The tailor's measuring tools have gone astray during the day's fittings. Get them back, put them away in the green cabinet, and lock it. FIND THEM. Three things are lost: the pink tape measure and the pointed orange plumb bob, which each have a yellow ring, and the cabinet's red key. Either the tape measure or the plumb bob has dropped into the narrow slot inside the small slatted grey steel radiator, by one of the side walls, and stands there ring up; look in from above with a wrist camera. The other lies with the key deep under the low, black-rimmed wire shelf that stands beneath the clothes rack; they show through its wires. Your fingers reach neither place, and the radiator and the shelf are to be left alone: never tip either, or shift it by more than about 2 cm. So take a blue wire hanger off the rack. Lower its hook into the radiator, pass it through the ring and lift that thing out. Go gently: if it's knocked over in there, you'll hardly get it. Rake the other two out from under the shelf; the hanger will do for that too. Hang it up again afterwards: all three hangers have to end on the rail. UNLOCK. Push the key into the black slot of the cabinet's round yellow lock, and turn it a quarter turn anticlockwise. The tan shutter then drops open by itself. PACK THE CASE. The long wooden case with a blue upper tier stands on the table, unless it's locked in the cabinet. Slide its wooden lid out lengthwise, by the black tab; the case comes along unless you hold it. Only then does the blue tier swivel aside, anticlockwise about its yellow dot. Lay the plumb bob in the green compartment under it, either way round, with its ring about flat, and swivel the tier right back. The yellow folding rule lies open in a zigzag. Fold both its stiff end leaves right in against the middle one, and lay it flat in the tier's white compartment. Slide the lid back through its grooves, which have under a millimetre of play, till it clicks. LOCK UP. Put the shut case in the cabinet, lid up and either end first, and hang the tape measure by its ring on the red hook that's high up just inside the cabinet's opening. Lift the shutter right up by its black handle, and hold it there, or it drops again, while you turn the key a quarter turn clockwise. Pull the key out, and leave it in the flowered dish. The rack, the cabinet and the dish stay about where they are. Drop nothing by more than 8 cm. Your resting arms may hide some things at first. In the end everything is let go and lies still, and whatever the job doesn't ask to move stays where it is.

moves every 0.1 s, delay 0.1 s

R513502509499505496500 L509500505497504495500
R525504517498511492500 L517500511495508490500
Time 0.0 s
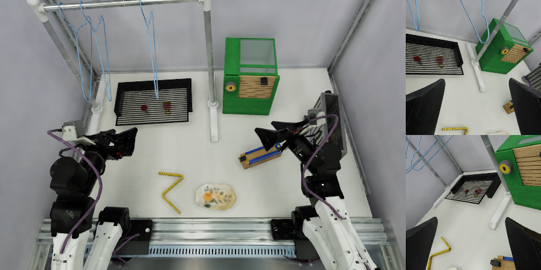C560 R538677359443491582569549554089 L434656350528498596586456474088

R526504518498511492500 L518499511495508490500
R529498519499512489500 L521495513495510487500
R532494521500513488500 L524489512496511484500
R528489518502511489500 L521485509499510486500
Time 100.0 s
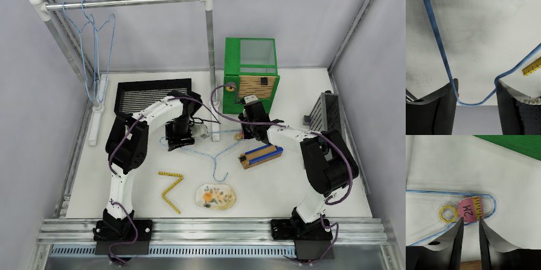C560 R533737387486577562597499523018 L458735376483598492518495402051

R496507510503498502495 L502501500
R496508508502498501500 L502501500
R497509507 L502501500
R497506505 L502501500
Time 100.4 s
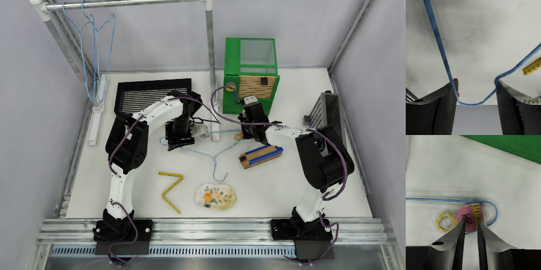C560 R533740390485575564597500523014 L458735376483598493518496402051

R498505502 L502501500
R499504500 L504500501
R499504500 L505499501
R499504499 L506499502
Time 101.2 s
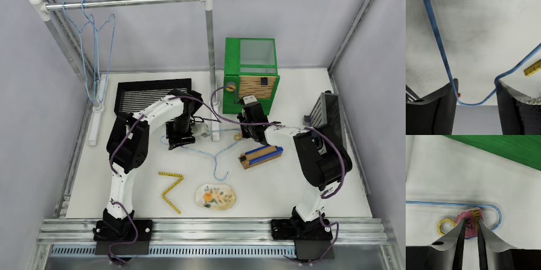C560 R532741391484574566597500524014 L459735377483598493518496402051

R501503497 L506496500501499497490
R501503497 L506495499501499496490
R501503497 L506493499501499495490
R501503497 L507492499501499494490
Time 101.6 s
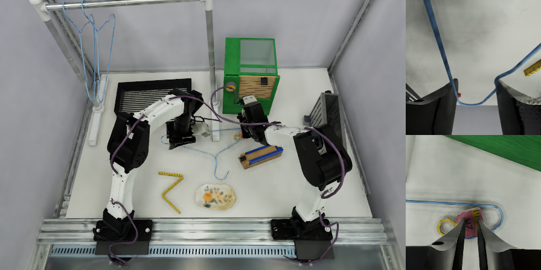C560 R532741391484574566597500524014 L459735378484598493518496402051

R501503497 L508490499501499493490
R501503497 L508490499502500494490
R501503498 L507490500502500494490
R501503498 L506490501503500495490
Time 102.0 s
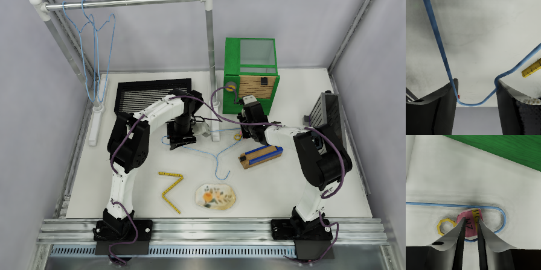C560 R532741391484574566597500524014 L460735377485599492518495402051

R501503498 L506490501503500495490
R501503498 L506490501503500495490
R501503498 L506490501503500495490
R502495494 L505490501503500496490
R503487491 L503493500502500497490
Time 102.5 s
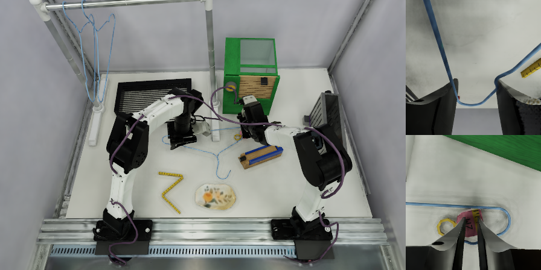C560 R532741391484574566597500524014 L461734377488599493518495402051

R503487491 L501497499
R503481489 L501501498
R503476490
R502472491
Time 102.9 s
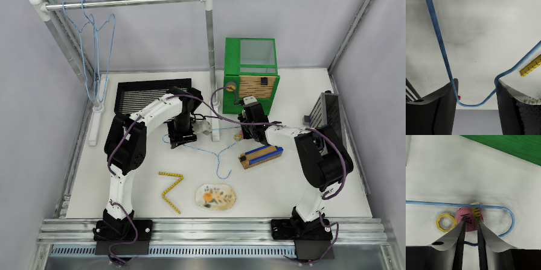C560 R533741389485576563597499524014 L462732377490599494517495402051

R501472496503501502500
R499469500505501503500 L498500502
R497467503507501503500 L498500502
R497466503507501504500 L498500502
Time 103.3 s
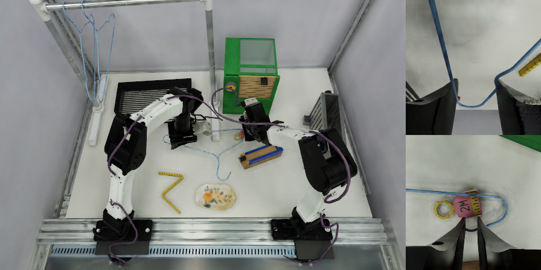C560 R535740385487579559597498524014 L462733377490599493517495402051

R496464504508501504500 L498500502
R495464505508501504500 L498500502
R494463507509501505500 L498500501
R493464510510501505500 L498500500
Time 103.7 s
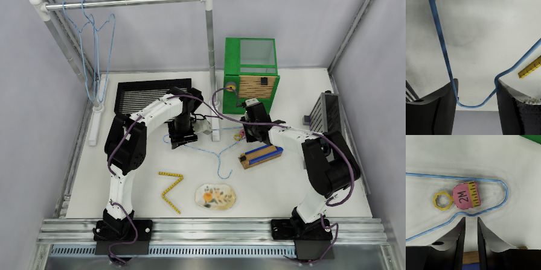C560 R536739383488581557597498524014 L462733377491599494519496402051

R492464513511501506500
R491465515512501506500
R490466516512501506500
R490465516512501506500
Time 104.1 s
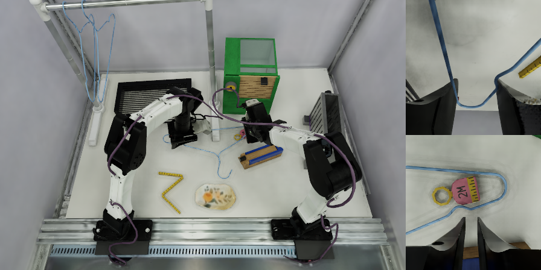C560 R537738381488582556597497525014 L462733377491599494519496402051

R490465516512501506500
R490467516512500506500
R491474514510501505500
R493483512507501504500
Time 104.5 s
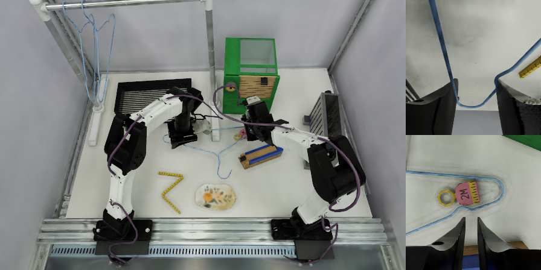C560 R536734382486579559597498525014 L462733377490599494519496402051

R496492508504501502500
R499498504
hold
R501502501
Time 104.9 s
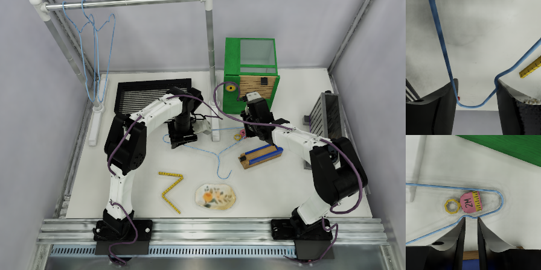C560 R534729386484575564597500524014 L462733377490599494518496402051

R501502500
R501502500
R501503500
R501502500
R501502500
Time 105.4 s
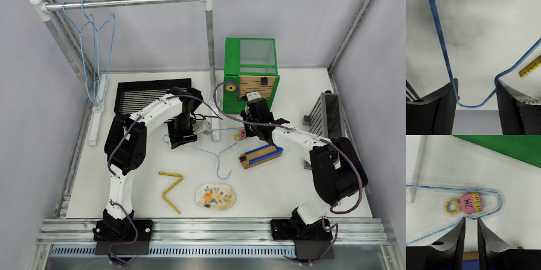C560 R534729386484574565597500524014 L462733377490599494518496402051

R501502499
R501503499
R501503499
R500494497 L501496501
R501484495 L502492502
R501476493 L502486503
R502470490 L503481504
R503466488 L504478504
